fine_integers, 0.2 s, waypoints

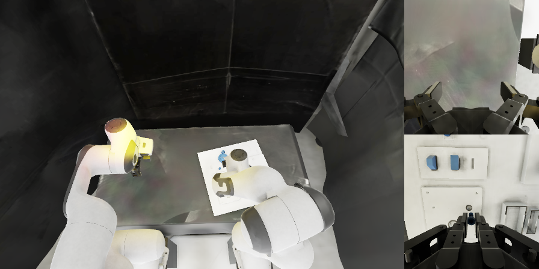R 291 -193 72, -6 -3 -100, 21 -98 1, 11. L 331 248 311, 1 2 -100, -100 3 -1, 85. Camera -85 -27 1222, 52 -1 -85, -5 -100 -2
29118,-19267,7186,31014,3268,-996,1140,33061,24785,31134,-21771,22362,92,8492

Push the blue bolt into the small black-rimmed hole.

29520,-18822,5863,31207,3077,-959,0,33063,24783,31136,-21770,22361,91,8490
